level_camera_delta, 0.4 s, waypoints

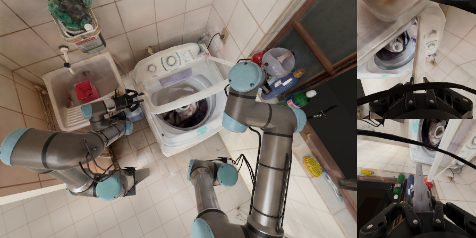R 361 586 325, 58 72 39, -56 0 83, 62. L -168 913 364, 82 37 43, -10 -64 76, 34. Camera 993, 5 97 25, 100 -5 0

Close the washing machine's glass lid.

R500500500500500500460 L502503496501500500499
